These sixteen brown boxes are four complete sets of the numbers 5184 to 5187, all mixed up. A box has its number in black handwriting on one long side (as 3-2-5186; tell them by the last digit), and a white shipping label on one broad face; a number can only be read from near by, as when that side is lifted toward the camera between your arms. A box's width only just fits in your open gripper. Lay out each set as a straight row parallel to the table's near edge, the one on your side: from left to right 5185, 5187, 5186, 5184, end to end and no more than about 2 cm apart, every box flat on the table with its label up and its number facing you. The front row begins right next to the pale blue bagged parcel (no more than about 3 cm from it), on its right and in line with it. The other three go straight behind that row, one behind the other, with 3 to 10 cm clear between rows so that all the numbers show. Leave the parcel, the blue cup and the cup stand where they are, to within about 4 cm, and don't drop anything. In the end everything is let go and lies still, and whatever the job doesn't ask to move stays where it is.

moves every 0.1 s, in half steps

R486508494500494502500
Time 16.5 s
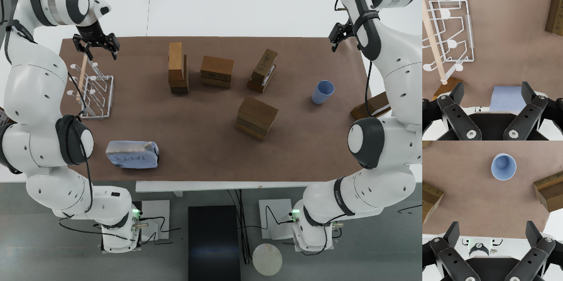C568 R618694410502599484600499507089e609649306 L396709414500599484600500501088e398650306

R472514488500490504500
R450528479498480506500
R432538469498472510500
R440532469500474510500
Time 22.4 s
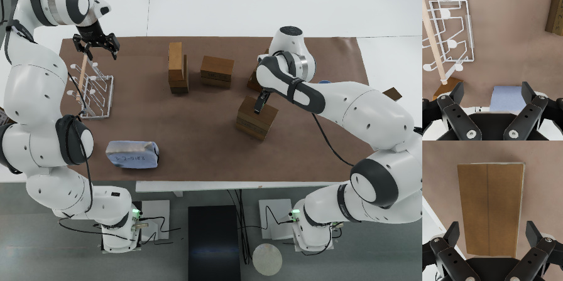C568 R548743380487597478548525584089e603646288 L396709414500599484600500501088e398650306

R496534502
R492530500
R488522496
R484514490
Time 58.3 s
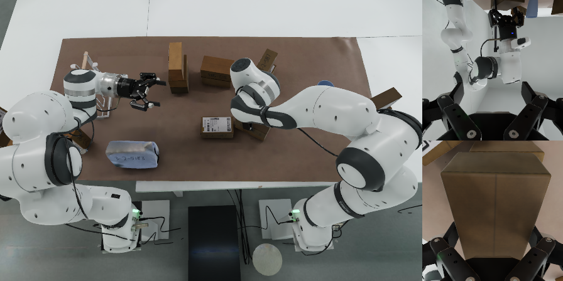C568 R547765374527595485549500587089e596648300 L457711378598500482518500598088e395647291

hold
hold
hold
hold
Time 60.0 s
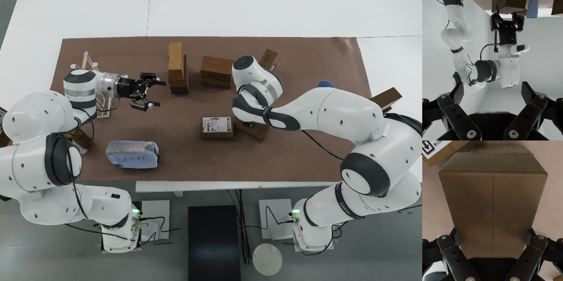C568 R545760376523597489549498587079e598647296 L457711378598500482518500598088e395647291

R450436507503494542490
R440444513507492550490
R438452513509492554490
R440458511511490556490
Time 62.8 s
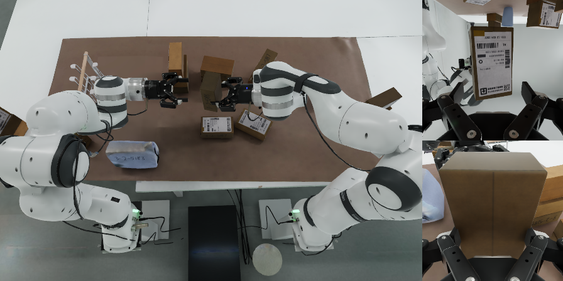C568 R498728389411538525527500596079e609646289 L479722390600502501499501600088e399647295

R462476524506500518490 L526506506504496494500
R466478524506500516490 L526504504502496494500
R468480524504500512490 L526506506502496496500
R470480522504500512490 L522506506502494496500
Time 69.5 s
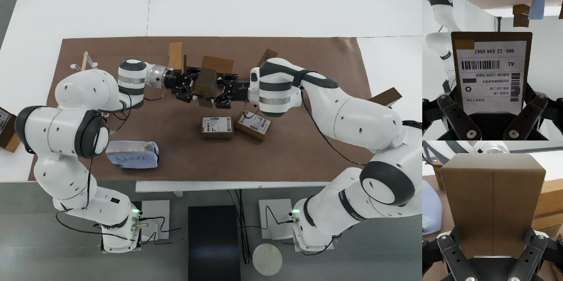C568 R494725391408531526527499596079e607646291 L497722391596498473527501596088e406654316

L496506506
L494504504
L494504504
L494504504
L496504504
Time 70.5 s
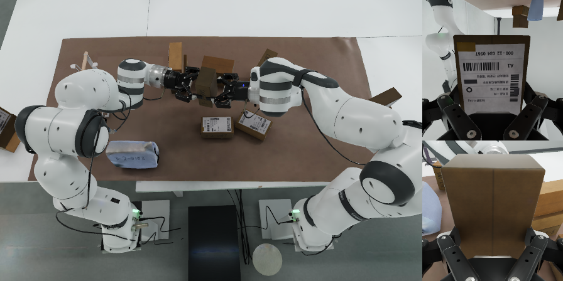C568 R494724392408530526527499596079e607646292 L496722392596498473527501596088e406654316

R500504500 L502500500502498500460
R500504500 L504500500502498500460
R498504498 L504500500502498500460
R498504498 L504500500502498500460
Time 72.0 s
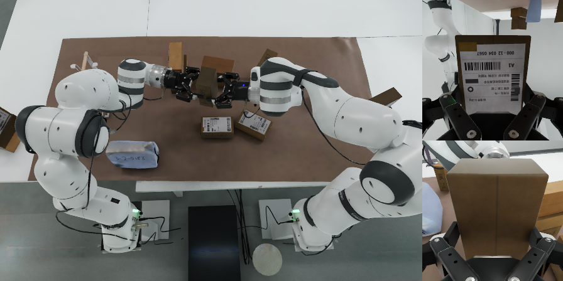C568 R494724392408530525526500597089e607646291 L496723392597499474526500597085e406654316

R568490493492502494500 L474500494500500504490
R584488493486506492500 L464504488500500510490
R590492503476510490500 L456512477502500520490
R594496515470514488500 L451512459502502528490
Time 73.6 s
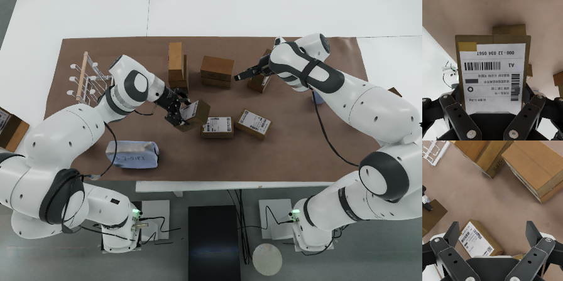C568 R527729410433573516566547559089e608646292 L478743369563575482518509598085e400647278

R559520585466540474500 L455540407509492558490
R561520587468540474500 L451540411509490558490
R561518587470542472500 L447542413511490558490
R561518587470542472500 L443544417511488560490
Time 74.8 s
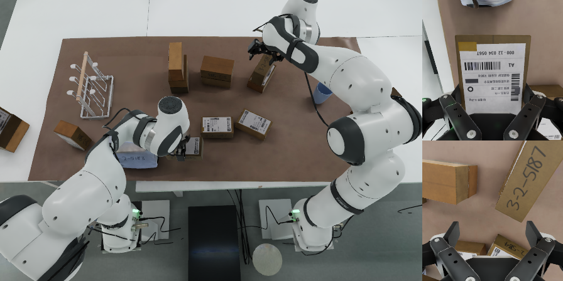C568 R550736433474596505596526487089e597653315 L470761343502600499505501600085e404653252

R565514593488548468500 L448518489504492520490
R565514593488546468500 L452512493504492516490
R561518589492544468500 L456506495504494514490
R557522585494540470500 L458506495504494514490
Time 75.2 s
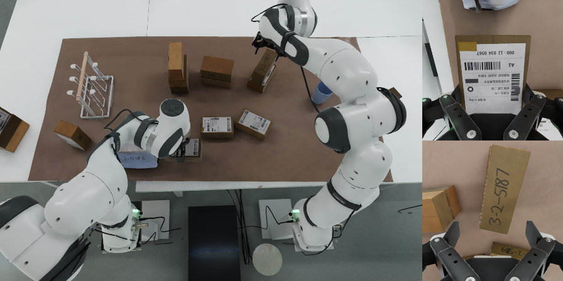C568 R558738441488599500593511465089e593658324 L469762342500600499504501600085e405653251

R541518570498528478500 L458504495504494514490
R533522560502522482500 L458504495504494514490
R531524552502518484500 L462502494502494512490
R529520546504516486500 L472498494502496508490
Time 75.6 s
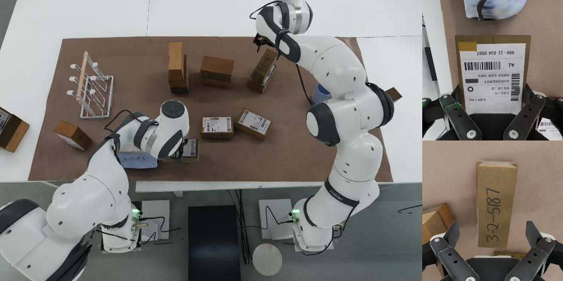C568 R561742446495600498589503454089e590662331 L465763342495600500502501600085e406654249

R526520540504510488500 L484498496
R522518536506508490500 L494498498
R520518532506506490500
R518516530506506492500 L504500500
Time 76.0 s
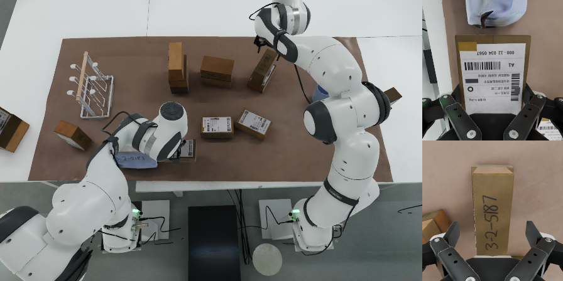C568 R562745446497600497588501452089e590664332 L463762341493600501501499600085e406656246

R516518530506504492500 L506502500
R516520532508502494500 L506502500
R514516532508502494500 L506502500
R514512532508502494500 L506502500
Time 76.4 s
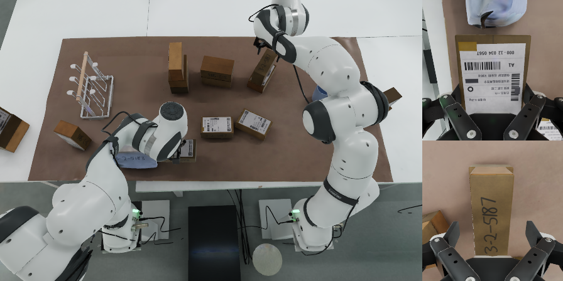C568 R562748446498600496587500452089e589664333 L463762341493600501501499600085e406656246

R514506532510502494500 L506502500
R514504534510502496500 L506502500
R514502534510502496500 L506502500
R514502534510502496500 L506502500
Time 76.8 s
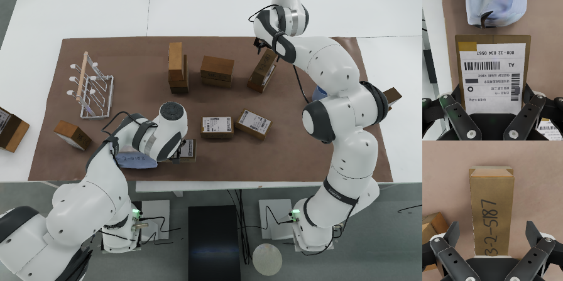C568 R562748447499600497587500451089e589665333 L463762341493600501501499600085e406656246

R512504528508502496500 L506502500
R508504520506502496500 L506502500
R504502512 L506502500
R502500506 L506500500
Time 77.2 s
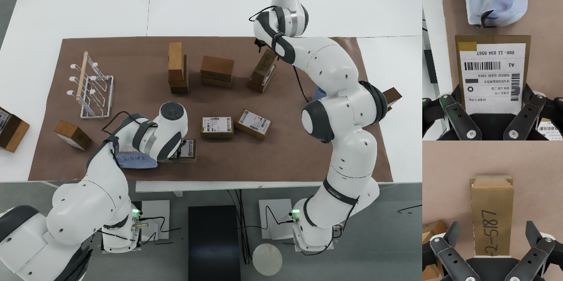C568 R564749450501600500587500451089e589665334 L463763341493600500501500600085e406656247

L506500502
L504498502
hold
hold
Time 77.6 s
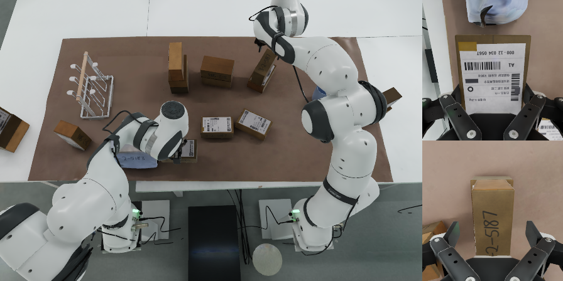C568 R564748451501600501587500451089e589665334 L464763341494600500501500600085e406655248

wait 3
R502498500 L498512502
R502496504 L500524504502500498490
R502514502 L500540504
R502534502 L498554504
R500550502 L498562500
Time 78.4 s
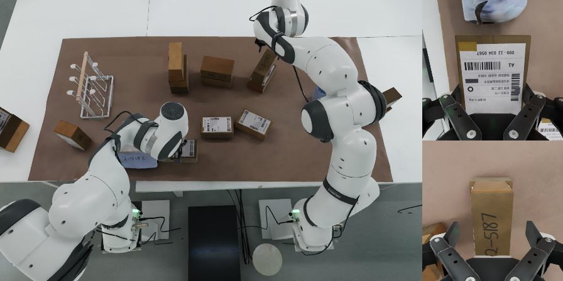C568 R564750451501600500587499450089e589666335 L464766342494600500502500600085e407654250

R498558500 L498562498
R498548496 L500548496
R498540494 L498542498
R496532492 L498536500
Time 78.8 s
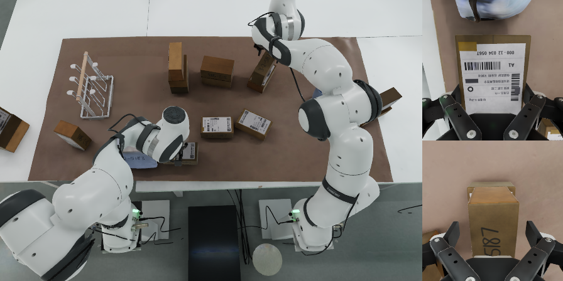C568 R565757452502600500587498450089e588668337 L464772342494600500503500600085e408652254

R496528490 L498534500
R496520490 L498532500
R496514488 L498532498
R494508490 L498526500
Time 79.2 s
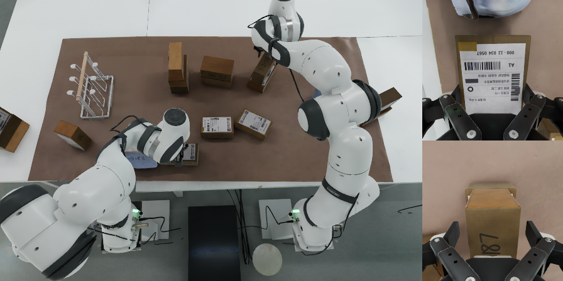C568 R565759452502600500587498450089e587668337 L464776342494600500503500600085e409652257

R494504490 L496526500
R494504490 L496526500
R494504490 L496524500
R494504490 L496522498
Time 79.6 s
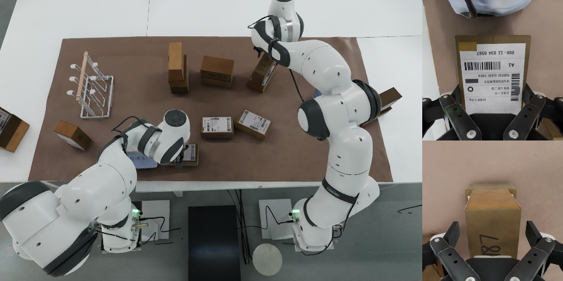C568 R565760452502600500587498450089e587668337 L464778342494600500503500600085e410651258

R494500490 L496518498
R496496490 L496514498
R498494492 L496512500
R498492492 L496510500
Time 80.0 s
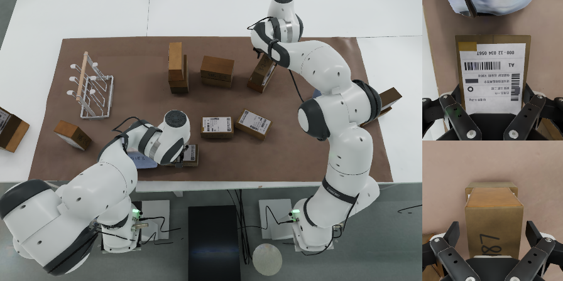C568 R564761452502600500587499450089e588668337 L464779342494600500502500600085e410651259

R498492494 L498510498
R498496496 L498506498
L498504498
L496502498
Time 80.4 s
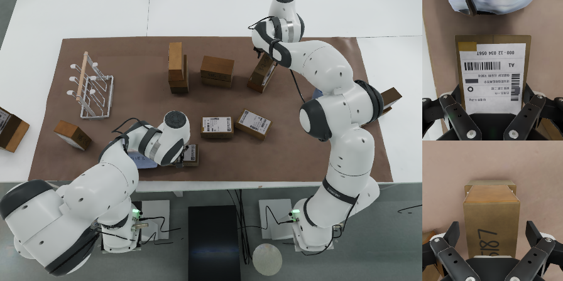C568 R564759451501600500587499450089e588667336 L464779342495600501501500600085e411651259

L496502496
L496502496
L496502496
L494502496
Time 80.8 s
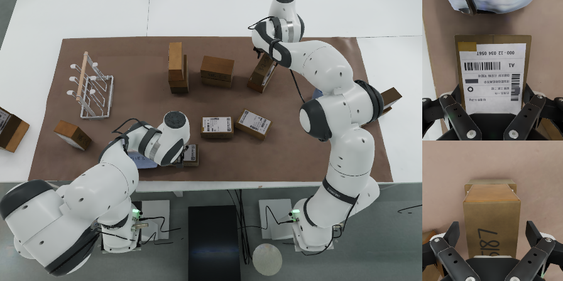C568 R564760451501600500587500450089e588667336 L464780342495600501501499600085e411651259

L494500496
L494500496
R500500502500498500460 L494500496498500500514
R500500502500500500460 L494500496
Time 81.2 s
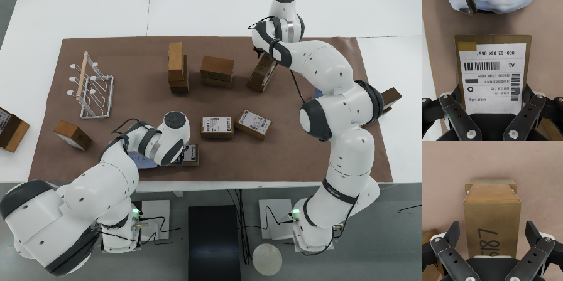C568 R564760451500600500587500451080e588667336 L465780342495600501501499600086e411651259

R500500502500500500460 L494492496
R500500502500500500460 L496482496
R500500502500500500460 L502460502500504500500
R502500502498500500460 L504440504500508500500
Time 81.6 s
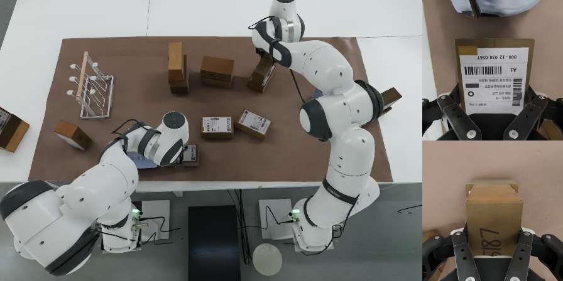C568 R564760451500600500587500451055e588667336 L463780342495600499500501600088e410652258

R502492502498500500460 L508414508500516496500
R502484502498500500460 L512394512500522494500
R496466498 L514380514500534490500
R492450494500498502490 L514374516500542488500
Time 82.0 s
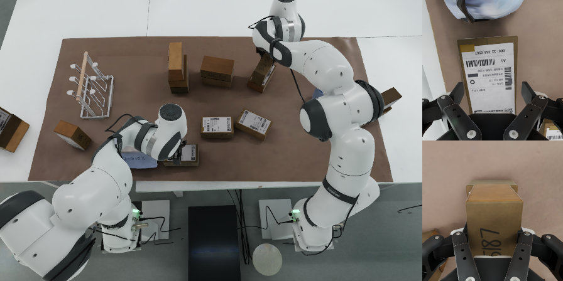C568 R564759451500600501587501451055e588667335 L464769343498600499509502600088e407653253

R478424480500496508490 L514374520500548486500
R468402468502496512490 L512374522500552486500
R451384451502494520490 L510376522500556486500
R439374437504492524490 L506378524500558486500
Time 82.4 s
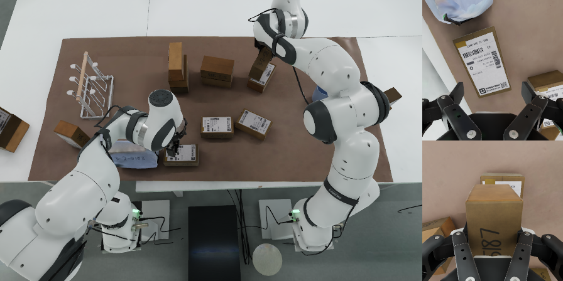C568 R559747450493600504588508453055e590663332 L467754346507600497533500594088e402654250

R431374421504490528490 L504378526502558488500
R427376411506490530490 L500380528504558488500
R423388401506488532490 L498380528506556488500
R419398399508488532490 L496380528506556488500
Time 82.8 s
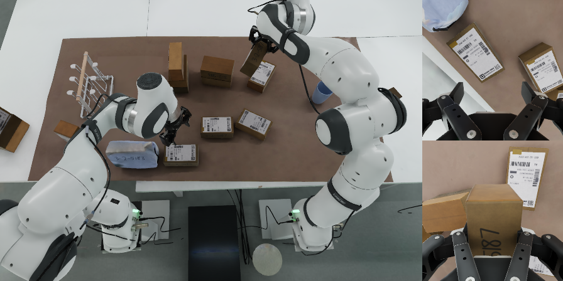C568 R546729441477597507588524458055e594656321 L469739350516599495558495581088e398653251

R421424405510490530490 L494388524506552490500
R425446413510492526490 L492398524508548492500
R433466419508494522490 L492410522508542494500
R433480423508494522490 L490418522506538496500
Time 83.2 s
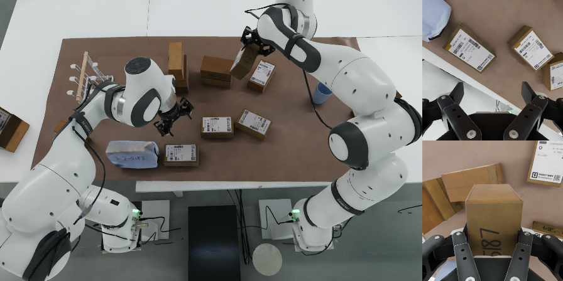C568 R534720430464593510585537464055e598651311 L471726352523597494574487566088e395653252

R431488423508494522490 L488420524506538496500
R431492421510494522490 L488420526506538496500
R453494439508496516490 L488440524504528498500
R453496437508496516490 L488444528504528498500
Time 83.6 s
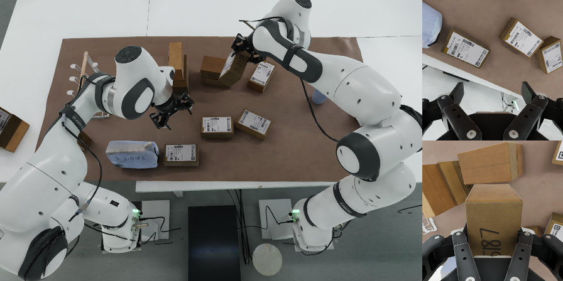C568 R524719422455588513582547468055e600649304 L471717353527596494582480553088e393652253

R449496435508496518490 L490446532504530498500
R437498429508494520490 L492442536506534496500
R453498439508496516490 L492452534504526500500
R451498437508496516490 L496458540504528498500
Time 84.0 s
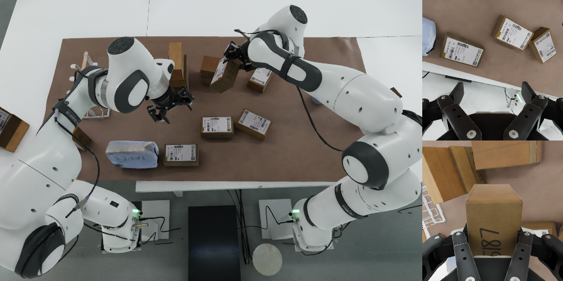C568 R515720415447584514579555472055e601647299 L472710355531595494587474541088e392652255

R447498435508496518490 L499462546504530498500
R437500427510496520490 L501460554504534496500
R431502423510496522490 L507464572506540492500
R429502419512494522490 L513470586508544490500
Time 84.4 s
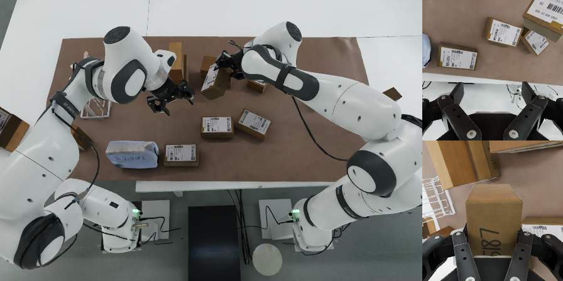C568 R505722407439577517574563476055e602647296 L473705360535594493591468525088e392650260

R453498437508496516490 L511480576506536494500
R465496448508496512490 L519488586508536492500
R471492456506498512490 L525492596510540488500
R480488466504498510490 L521492582508532490500
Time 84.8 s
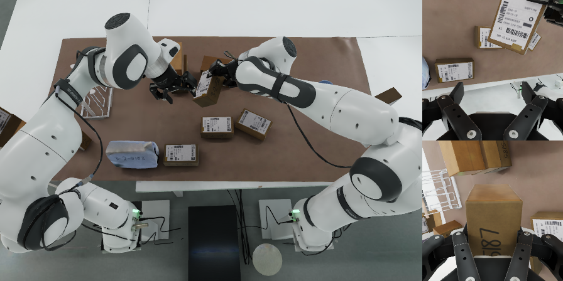C568 R498723401434573518570568480055e602646294 L476704369538592490592462506088e394648269

R488486472502498506490 L523496590510532488500
R496484480 L527498596512536486500
R498482484 L533502594514536486500
R498482486 L535508590512534488500
